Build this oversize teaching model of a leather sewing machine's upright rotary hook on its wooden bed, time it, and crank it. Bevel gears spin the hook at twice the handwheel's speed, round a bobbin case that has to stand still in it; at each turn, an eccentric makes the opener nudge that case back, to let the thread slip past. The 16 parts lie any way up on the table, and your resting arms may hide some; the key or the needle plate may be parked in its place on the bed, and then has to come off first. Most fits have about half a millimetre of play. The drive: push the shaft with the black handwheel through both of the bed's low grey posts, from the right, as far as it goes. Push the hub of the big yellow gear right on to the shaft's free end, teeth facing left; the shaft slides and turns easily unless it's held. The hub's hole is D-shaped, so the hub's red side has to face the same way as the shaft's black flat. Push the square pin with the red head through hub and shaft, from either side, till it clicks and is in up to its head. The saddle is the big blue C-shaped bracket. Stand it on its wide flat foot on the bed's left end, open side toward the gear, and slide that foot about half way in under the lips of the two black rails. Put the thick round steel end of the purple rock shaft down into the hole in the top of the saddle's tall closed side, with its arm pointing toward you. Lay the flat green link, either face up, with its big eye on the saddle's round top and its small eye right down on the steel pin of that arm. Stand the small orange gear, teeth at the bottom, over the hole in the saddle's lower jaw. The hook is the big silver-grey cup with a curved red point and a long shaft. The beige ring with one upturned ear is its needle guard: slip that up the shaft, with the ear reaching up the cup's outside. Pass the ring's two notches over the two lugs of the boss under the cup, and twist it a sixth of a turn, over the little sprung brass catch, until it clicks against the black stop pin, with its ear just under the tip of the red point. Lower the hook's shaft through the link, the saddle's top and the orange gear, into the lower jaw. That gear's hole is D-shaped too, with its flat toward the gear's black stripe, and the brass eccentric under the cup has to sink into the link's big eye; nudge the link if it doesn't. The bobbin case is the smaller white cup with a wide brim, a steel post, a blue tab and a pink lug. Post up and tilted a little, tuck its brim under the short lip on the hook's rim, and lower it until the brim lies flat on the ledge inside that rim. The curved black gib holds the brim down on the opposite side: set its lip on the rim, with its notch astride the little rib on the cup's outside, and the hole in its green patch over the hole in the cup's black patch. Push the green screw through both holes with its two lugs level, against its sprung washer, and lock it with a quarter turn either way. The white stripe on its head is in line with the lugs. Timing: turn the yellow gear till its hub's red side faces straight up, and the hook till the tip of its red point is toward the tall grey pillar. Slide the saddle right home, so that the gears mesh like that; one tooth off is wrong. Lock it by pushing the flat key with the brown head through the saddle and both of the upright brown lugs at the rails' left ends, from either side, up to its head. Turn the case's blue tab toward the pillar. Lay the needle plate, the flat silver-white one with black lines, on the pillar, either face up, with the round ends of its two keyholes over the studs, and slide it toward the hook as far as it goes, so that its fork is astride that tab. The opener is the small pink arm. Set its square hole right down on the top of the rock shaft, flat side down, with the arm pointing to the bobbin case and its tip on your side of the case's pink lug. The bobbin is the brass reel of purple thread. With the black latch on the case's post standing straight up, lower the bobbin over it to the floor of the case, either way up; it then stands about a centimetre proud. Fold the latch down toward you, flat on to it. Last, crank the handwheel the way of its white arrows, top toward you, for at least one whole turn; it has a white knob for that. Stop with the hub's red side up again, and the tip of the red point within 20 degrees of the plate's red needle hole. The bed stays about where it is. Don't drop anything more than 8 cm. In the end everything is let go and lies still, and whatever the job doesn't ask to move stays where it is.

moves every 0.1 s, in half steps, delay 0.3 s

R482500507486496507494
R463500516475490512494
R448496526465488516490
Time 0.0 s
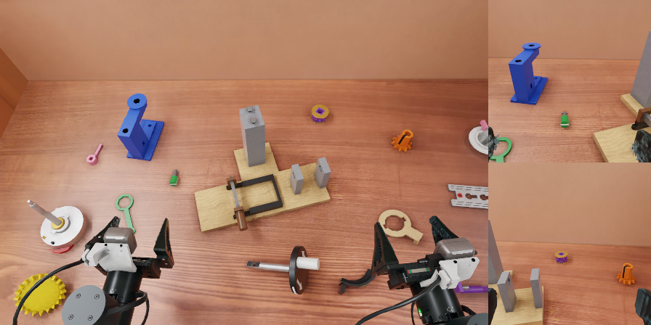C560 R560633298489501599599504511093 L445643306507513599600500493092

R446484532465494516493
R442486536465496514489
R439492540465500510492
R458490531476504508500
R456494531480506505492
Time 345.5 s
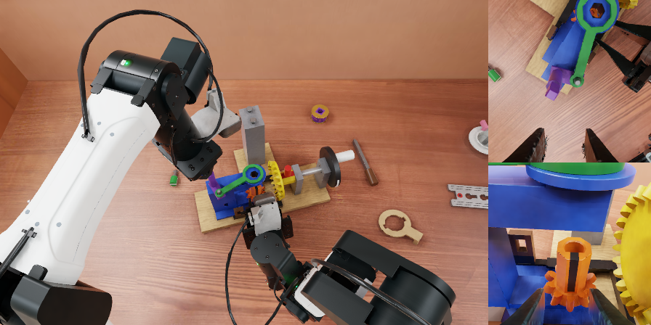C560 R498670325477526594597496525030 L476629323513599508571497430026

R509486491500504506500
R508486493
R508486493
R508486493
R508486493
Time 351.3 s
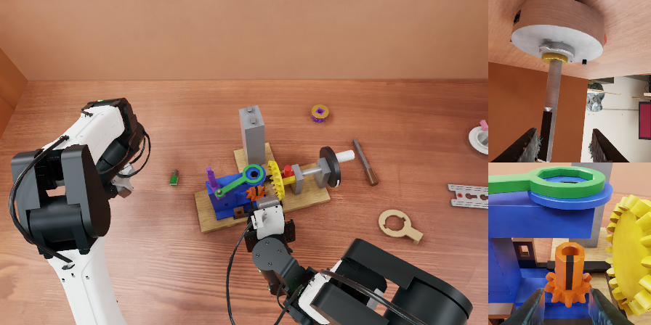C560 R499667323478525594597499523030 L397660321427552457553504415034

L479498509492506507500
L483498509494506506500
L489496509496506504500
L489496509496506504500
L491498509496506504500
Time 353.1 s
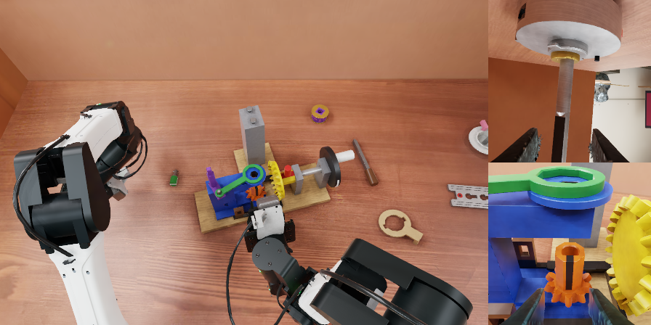C560 R499667323478525594597499523030 L393661322423547456550502414034

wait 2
L503476490514496497500
L509452479528492496500
L512428471542488493500
L516410465552484493500
L516412463555482488500
L517424459551480487500
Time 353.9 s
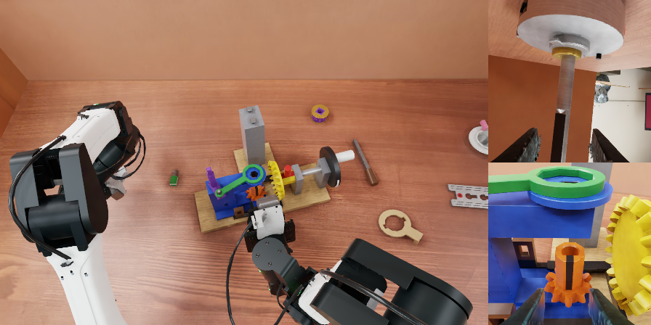C560 R499667323478525594597499523030 L393657321424550459551508415034

L509438457547480479500
L503446458544478471500
L493458458538480463500
L487466463533482458500
L482474473529488452500
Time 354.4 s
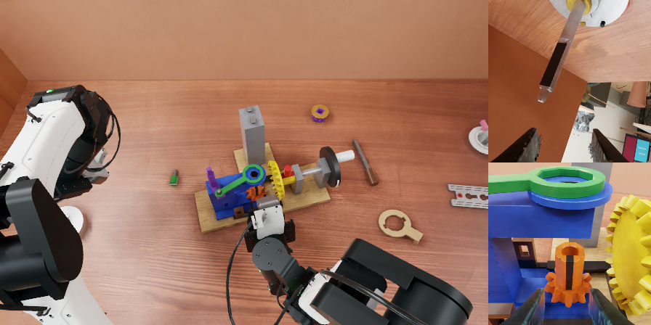C560 R499667323478525594597499523030 L392640315432567470562530427034

L479476481529492450500
L477480485527496448500
L477482487526498446500
L476488494528502446500
L474500500528504446500
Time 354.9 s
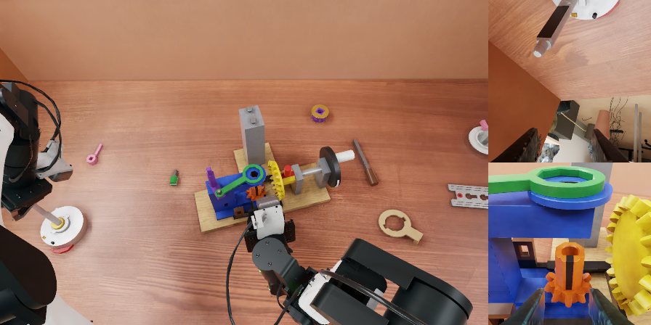C560 R499667323478525594597499523030 L382635306459587473579520442034

L472512502530508446500
L470512506537510449500
L470508508545514457500
L473504512552516462500
L477508518554516466500
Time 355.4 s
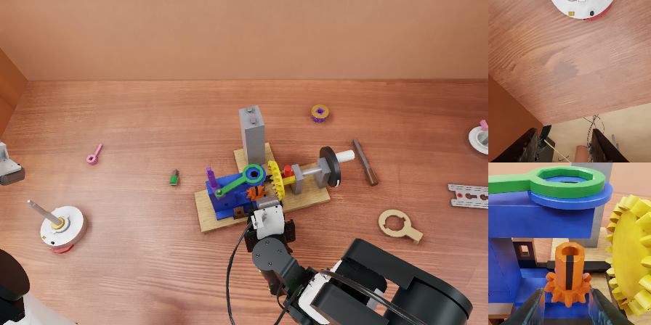C560 R499667323478525594597499523030 L372634302484597484585506448034

L478510524558516470500
L488518529558514470500
L498524532558514470500
L522544537558512466500
L537558542558510464500
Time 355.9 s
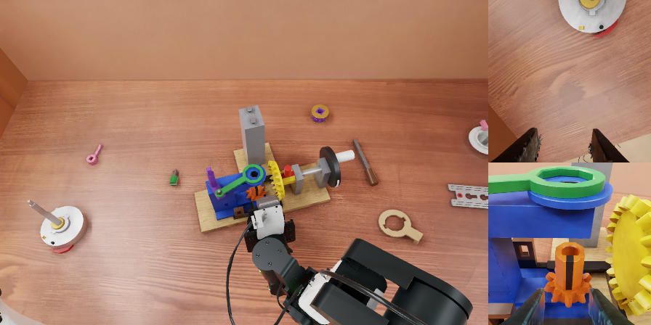C560 R499667323478525594597499523030 L362636298501599512585506447034

L561560546550508465500
L574548551544506467500
L577534549538506471500
L563510542533504480500
L557500538529502484500
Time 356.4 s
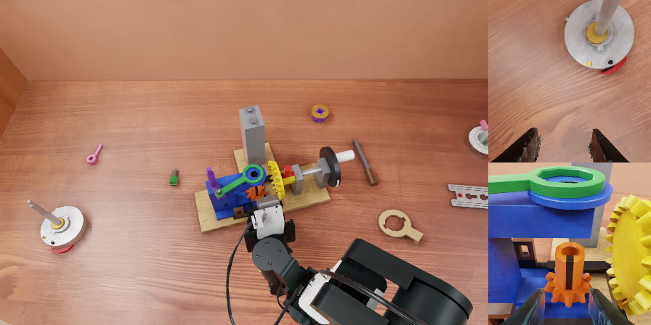C560 R499667323478525594597499523030 L365652302519591536585503447034

L551494537527502488500
L552496535525500486500
L550494533521500487500
L546490531519500489500
L540486529519500491500
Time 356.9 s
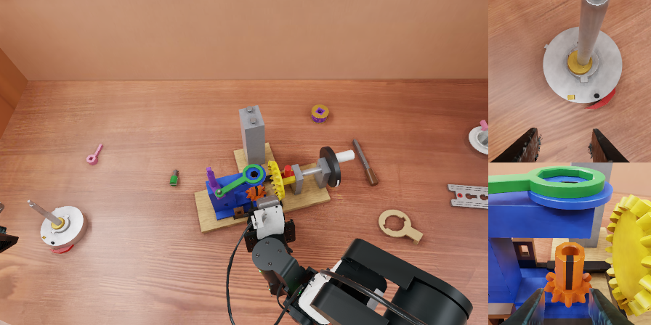C560 R499667323478525594597499523030 L371660305528585545585500447034

L538484528517500491500
L538482528517500491500
L536484528517500491500
L536486526517498491500
L534482524515498491500
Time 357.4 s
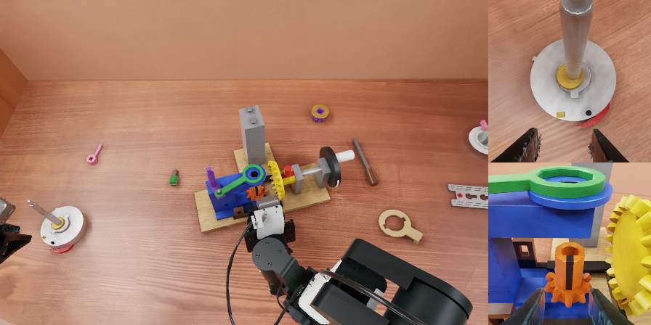C560 R499667323478525594597499523030 L375663307531582547585499447034

L532478522513500491500
L528474522514500493500
L523474520514500495500
L523474520514500495500
L523474520512500495500
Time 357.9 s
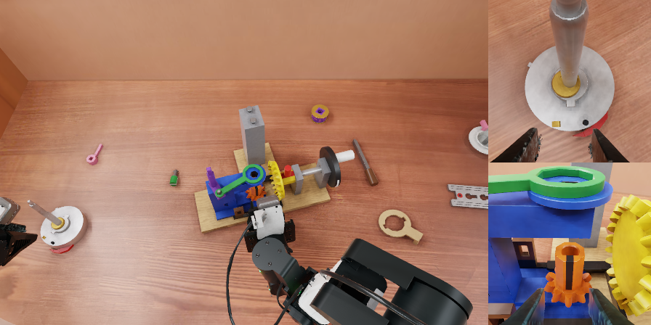C560 R499667323478525594597499523030 L376664307532581549585498447034

L523474520512500495500
L523474520514500497500
L521474521514500497500
L523474520512500495500
L525474518512500495500
L523474520512500495500
L523474520514500497500
L521474521514500497500
L523474518512500495500
L525474518512500495500
L523474520512500495500
L521474521514500497500
L521474521514500497500
L523474518512500495500
L525474518512500495500
L523474520514500497500
L521474521514500497500
L525474518512500495500
L525474518512500495500
L517482515508500497500
L511490511506500500500
L507494508502500500500
L509494507
L507492510
L507490514506500500500
L509490513508500499500
L509490515508500497500
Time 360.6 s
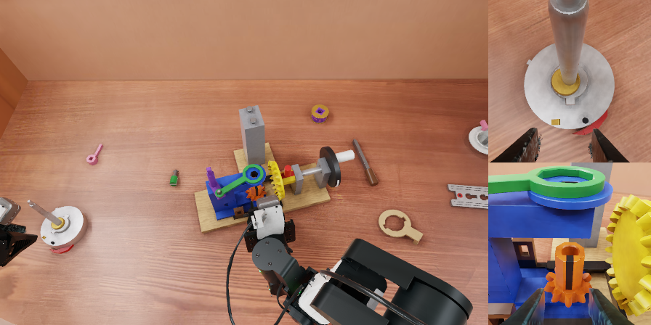C560 R499667323478525594597499523030 L376665307532582548585498447034

L511490513508500497500
L511490513508500497500
L511490513508500497500
L511490513508500497500
L511490513508500497500
L511490513508500497500
L513486515508500495500
L515486515508500495500
L517484515510500495500
L517482517510500495500
L519482517510500495500
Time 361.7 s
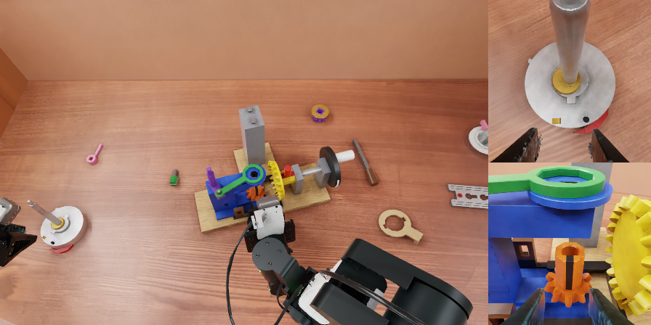C560 R499667323478525594597499523030 L376665307532582548585498447034

L519480517510500495500
L521480515510500495500
L521478515510500495500
L521478515510500495500
L521476515510500495500
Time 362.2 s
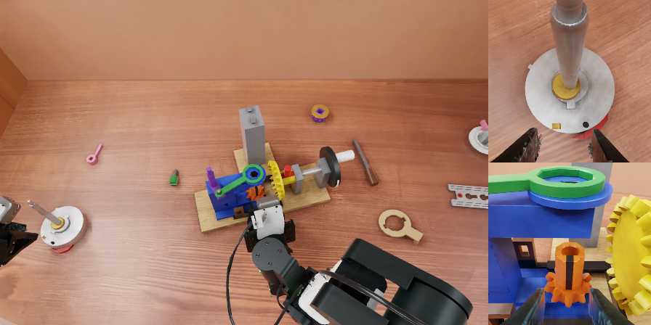C560 R499667323478525594597499523030 L376664308533581549585498447034

L521476513510500497500
L519478511510500497500
L519480511508500497500
L517480511508500497500
L517482509508500497500
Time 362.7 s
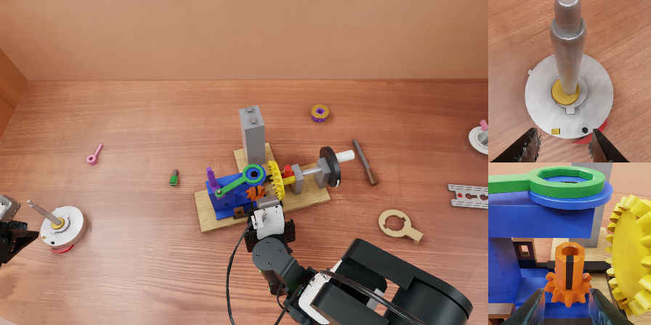C560 R499667323478525594597499523030 L377663309534579551585498447034

L517482509508500497500
L517482509506500498500
L515482509506500500500
L515482509506500500500
L515482509506500500500
L515482509506500500500
L515482509506500500500
L513484509506500498500
L508490505
L506498502
L504500500
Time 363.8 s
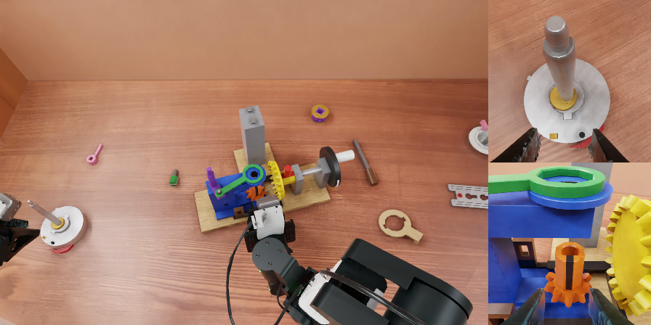C560 R499667323478525594597499523030 L378661310533578552585499447034

hold
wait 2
L509520513504498496500
L514538525505496492500
L520546529503494488500
L517536519501496488500
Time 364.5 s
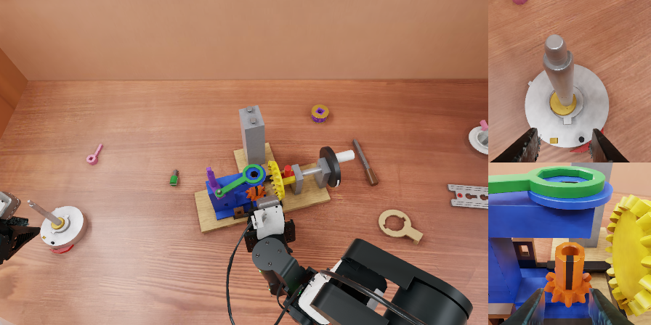C560 R499667323478525594597499523030 L379662311533577554585500447034

L517538515499496486500
L515542513497496488500
L517546515497498488500
L517542511495498488500
L513540509495498488500
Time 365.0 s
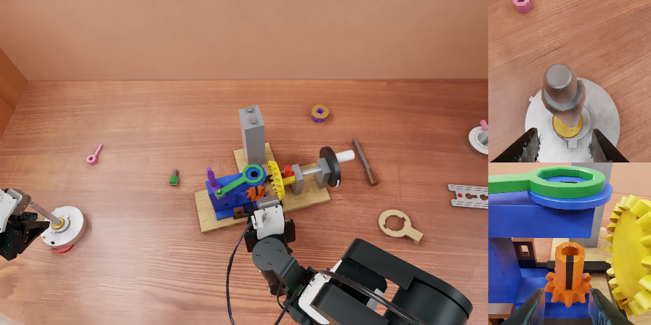C560 R499667323478525594597499523030 L381666315533574558586502449034

L511536507495498490500
L513536507495498492500
L513536507495500492500
L512536505495500492500
L508532503495500492500
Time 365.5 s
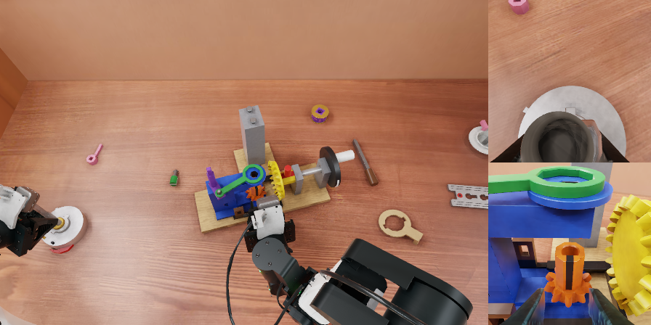C560 R499667323478525594597499523030 L382669318533574559587501450034

L508528499495500492500
L506526500495500492500
L506526498495500492500
L506524498495500492500
L506524498496500494500
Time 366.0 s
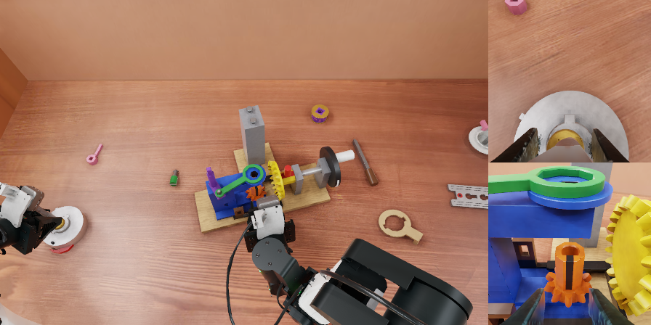C560 R499667323478525594597499523030 L383670319534573559587500450034

L506526498496500494500
L506526498496500494500
L506526498494500494500
L506526498494500494500
L506526498494500494500
L506526496494500494500
L506526496494500494500
L506526496494500494500
L506526496494500494500
L506526496494500494500
L506526496494500494500
L504524496494500494500
L502524496494500496500
L500524494492500499500
L497524492490500501500
L497524490490500501500
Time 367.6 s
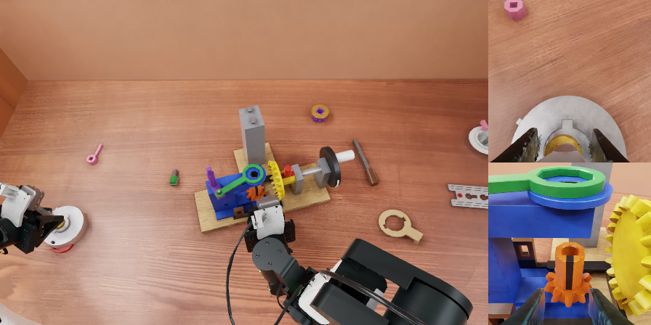C560 R499667323478525594597499523030 L384670320536571561587499450034

L495524490488500503500
L498516494492500501500
L500506498498500500500
L500508498
L500508498
L500508498
L500508498
L500508498
L500508498
L500508498
L500508498
L500508498
L500508496
L500510496494500500500
L498512494492500503500
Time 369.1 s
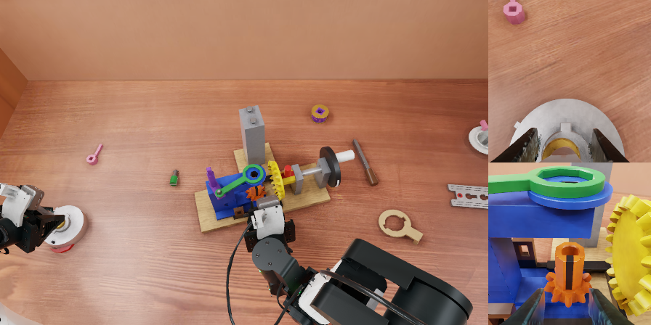C560 R499667323478525594597499523030 L384670320537570561586498450034

L497516492492500503500
L497518490490500503500
L497520490490500503500
L495524488488500503500
L495522490488500503500
L495522490488500503500
L495522488488500503500
L495522488488500503500
L495522490488500503500
L495522490488500505500
L495522488488500505500
L495522488488500503500
L498514494492500501500
L502508498498500500500
L500508498
L500508496
L502510494
L502510494
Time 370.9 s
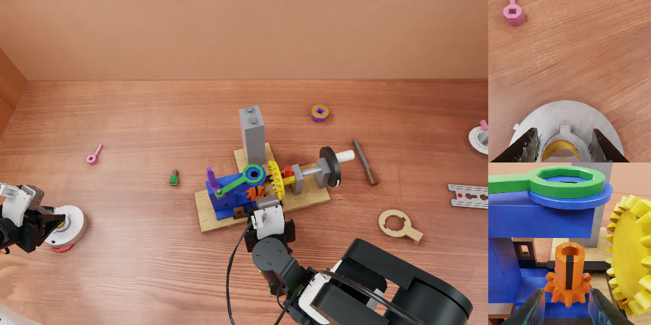C560 R499667323478525594597499523030 L384670321537569562586498450035

L502510494
L502510494
L502510494
L502510494
L502510494
L502510494
L500512494492500501500
L499514492492500501500
L497518490490500503500
L495520488488500503500
L495522488488500503500
L493522488486500505500
L493522488488500505500
L493522488488500505500
L493522488486500505500
L495522486486500505500
L493522486486500505500
L493522488486500505500
L493522488488500505500
L493522488488500505500
L493522488486500505464
L495522486486500505464
L493522488488500505487
L493522488486500505487
L495522486486500505487
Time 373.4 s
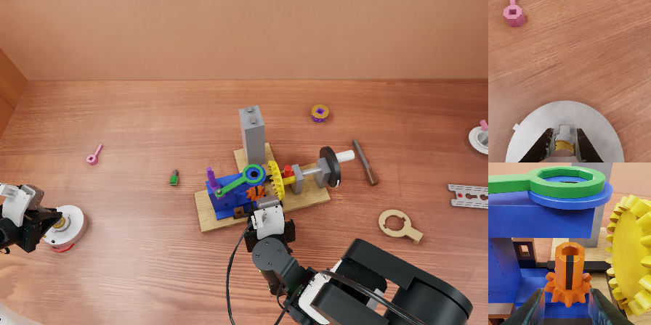C560 R499667323478525594597499523030 L385670321538569562586498450013

L493522486488500505490
L493522488488500505490
L493522486486500505490
L493522486486500505490
L493522488488500505490
L493522488488500505490
L493522488486500505490
L495522486486500505490
R511472491486496503500 L497494486486500505490
R523442484470492508500 L503466486486500503490
R519408483469490522500 L527452486484498499490
R511398487474494534500 L545442489484498497490
R501432488474494528500 L550440495488496497490
R496440494476494528505 L560430498494496494490
R494432498476496528505 L564422502498494494490
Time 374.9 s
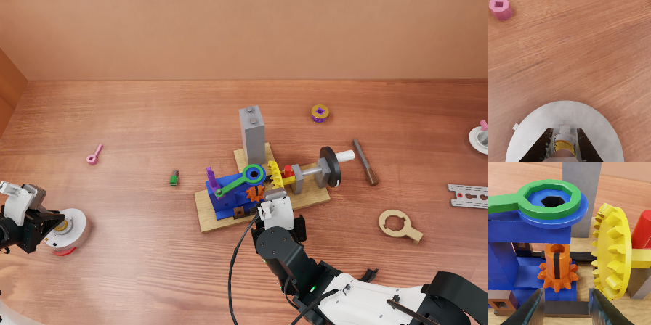C560 R505659319476543587597501526030 L389669318541574554586489450014

R496428498476498528500 L572412503499494492490
R488438503486498525500 L547418511508494495490
R488440503486500525500 L549420511508492493490
R496448498477500522500 L559420508503492490490
R500436498476502524500 L578416505499494486490
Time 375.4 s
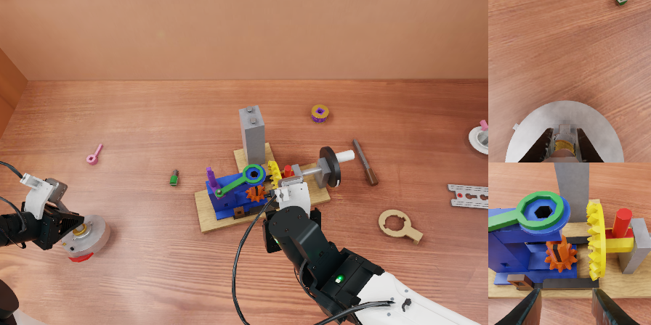C560 R507650315470556578596515525034 L403664316546578543584477452014

R492438505488502525500 L555422510505494492490
R492438503488502525500 L553424509505492492490
R498448496479502521500 L563424506503490490490
R502438496475504522500 L580418503499492488490
R494440502485502521500 L559426506505492490490
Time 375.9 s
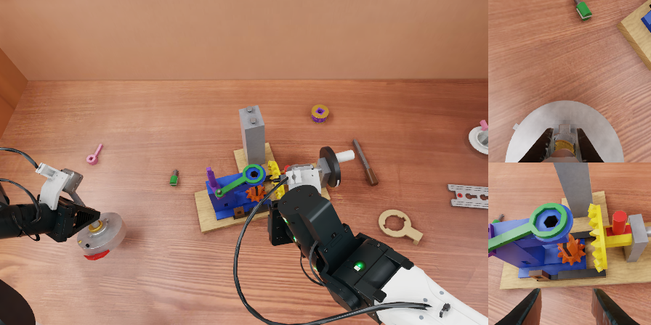C560 R509643313467565569594526521034 L414659316550578538584468456014

R492440503485502523505 L556426504503490490490
R498446498479504521505 L564428502501490488490
R502442496475506522500 L584420500497492486490
R494448502485504521500 L562428504503492488490
R494452502485504521500 L560428502501490488490
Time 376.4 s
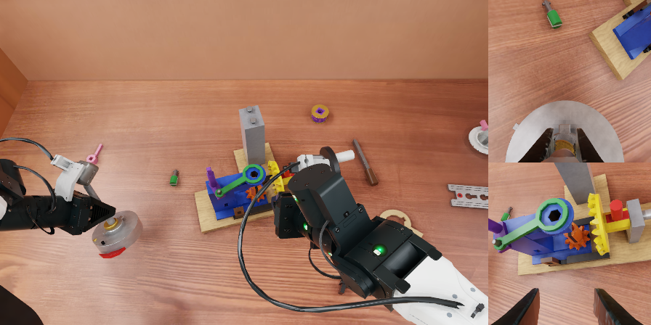C560 R512637311464574558593535513039 L427653315553579531583460460014

R498456496479504519500 L566424504499490488490
R502448496475506520500 L584416502497490486490
R494458502483504517500 L559420508505490490490
R492466503481506517500 L555416510505488490490
R498472498475506518500 L563412510503488490490
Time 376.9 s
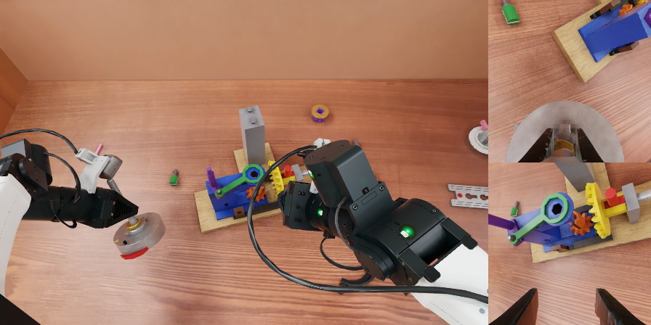C560 R514628308460578549590544503039 L442648313557579522581452466014

R500464500471508520500 L581404509501490488490
R494468504481506517500 L559410510507490489490
R492470503481506517500 L559414510505488488490
R498472498475508518500 L569414507501488488490
R502468500473510520500 L586410504499490486490
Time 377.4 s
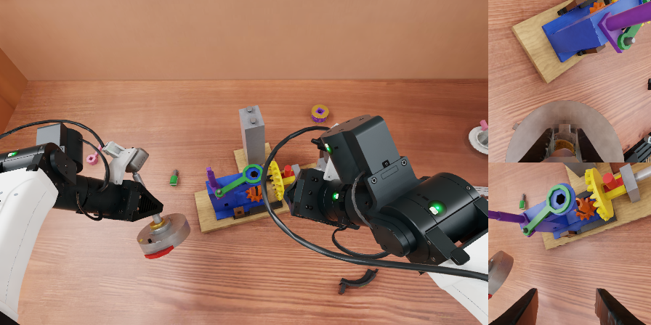C560 R515622307456580540586551492039 L454643312558580515580447473014

R496474504481506517500 L563416506503490488490
R494476502481506517500 L562424504501488486490
R498478498475508518500 L572430503499488486490
R500476498473510520500 L590430500495490486490
R496480504481508517500 L567432506501490486490
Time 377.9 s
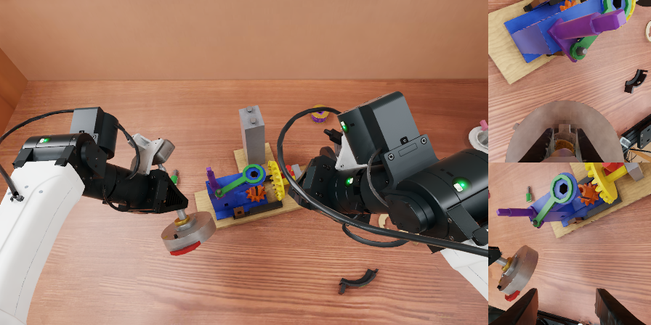C560 R517618304451582530581555479039 L468639311558581508581444482014

R496484502481508517500 L565442510499488486490
R498486500475508518500 L573454509495488486490
R502486498471510520500 L591458506491490485490
R496486504481506517500 L567454508495490484490
R496490502481508517500 L565454508493488484490
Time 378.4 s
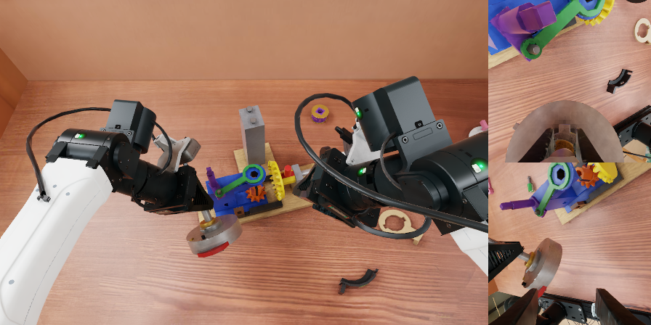C560 R519615303447582522575557467039 L480639309558581503581443489014

R498492500477508518500 L573454509493490484490
R500496500475510518500 L585454508493492484490
R498494504479508517500 L571452505495492484490
R500502500475512522500 L545446509501492484490
R504512496468516524500 L525440514507494484490
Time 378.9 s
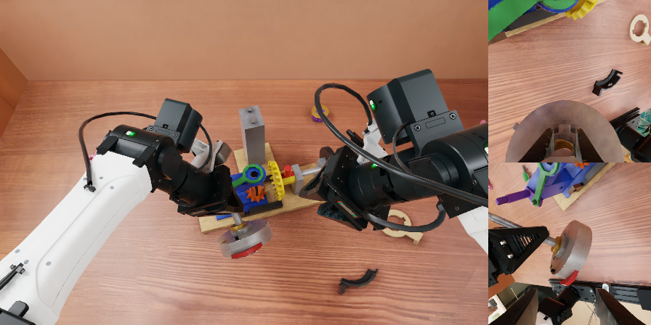C560 R520615301442580514568557455039 L494642308557582495582442498014

R505524492462516527509 L517436517511496483490
R503530488460516527509 L517436515513498483490
R501528488466514524500 L517438515513500483490
R497518492473508520500 L517438515513500483490
R498514494479508517505 L517438513513500483490
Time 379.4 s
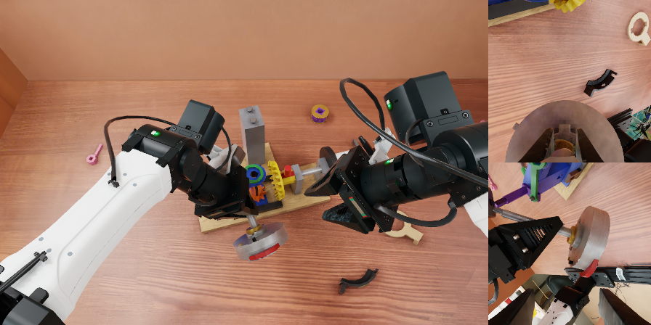C560 R522617300434575508556556440047 L497644308557582493582443504014

R498514496479508517505 L517436513513500483490
R502518494477510518500 L517438513513500483490
R502516496479510517500 L517436513513500483490
R500512498481510517500 L517438513513500483490
R498506500487506515500 L517436513513502483490
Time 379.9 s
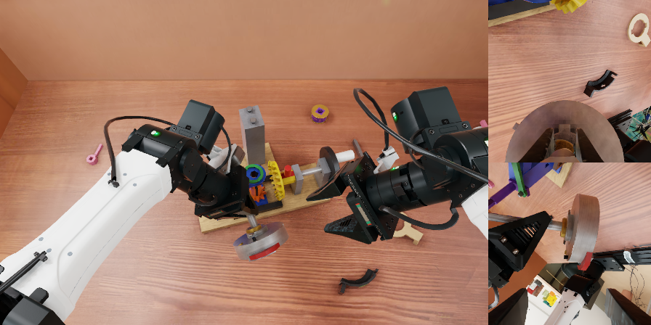C560 R523621298428570502548552429052 L497644308557582493582443504014

R498502502491504511500 L517436513513502483490
R496500502495502508500 L517436513513502483490
R498502504494502506500 L517438511513502483490
R498502504494502506500 L517440511513502483490
R498502504494502506500 L517440511513502483490
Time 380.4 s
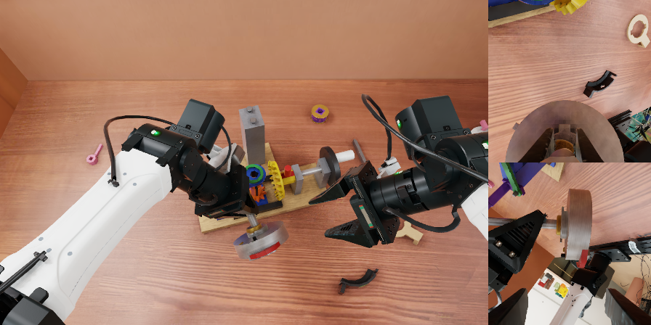C560 R524622297425567501543549425052 L498643308557582494582443504014

R498502504496502506500 L517440511513502483490
R498504504496502506500 L517440511513502483490
R498504504494502506500 L517440511513502483490
R498502502494502506500 L515444507511502483490
R498502504496502506500 L510456501507502485490
R498502504496502506500 L506468498505500490490
R498502504496502506500 L504472498505500492490
R498502502496502506500 L502474500506500494490
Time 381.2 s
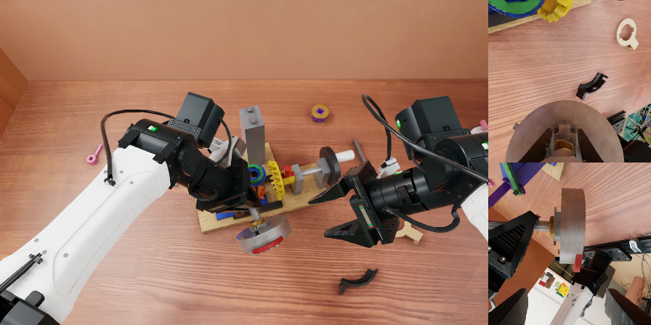C560 R523622297425566501543549424052 L499639310560580496580440502014

R498502502496502506500 L502474500506500494490
R500502502496502504500 L502474500506500494490
L502474500506500494490
L502474500506500494490
L502474500506500494490
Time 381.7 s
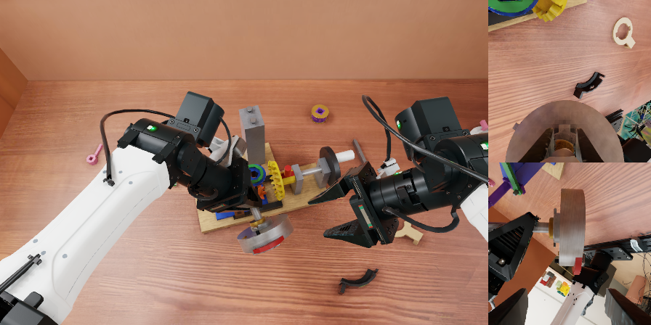C560 R523622297425566500542549424052 L499639310561579496580440502014

L502476498506500494490
L502484498
L500492500
hold
hold
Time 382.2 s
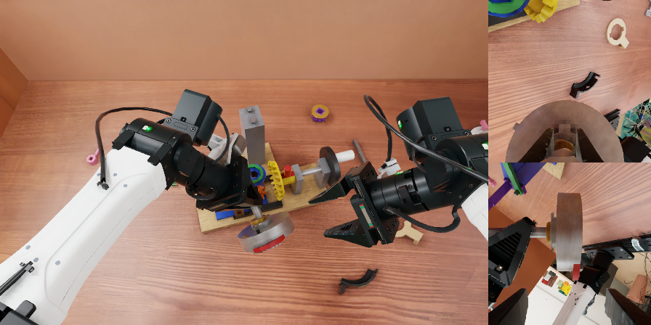C560 R523622297424565501541549423052 L500636309563578498578437500014

hold
R478520501498500502500
R460534501500498506500
R451538491496498506500
R463520482492500505500
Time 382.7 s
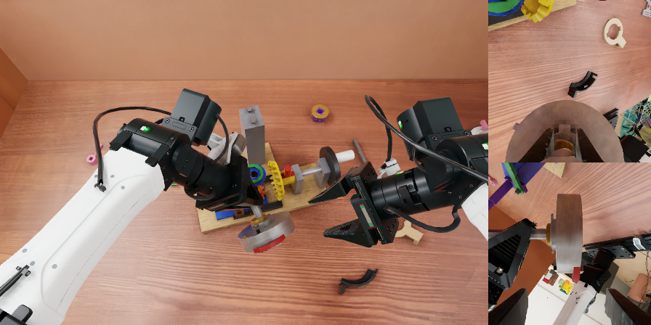C560 R523623299423564502540551424052 L500636309563578498578437500014

R469510484494502502500
R471506488
R471506488
R477506487
R481504489500500500500
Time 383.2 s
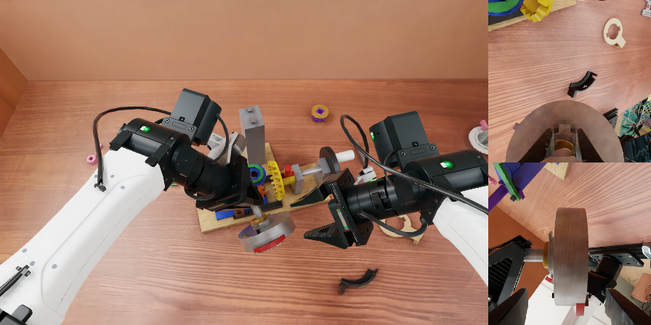C560 R515630299421561501539551423052 L500636309563578498578437500014

R485504491
R489498493
R487498493
R485500493
R485502493
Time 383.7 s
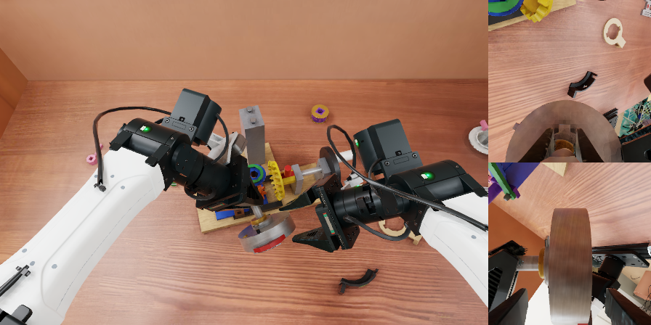C560 R512633299420560500538550422052 L500636309563578498578437500014

R491500493
R496498494
R498496494
R498496494506500498500
R498496494506500498500
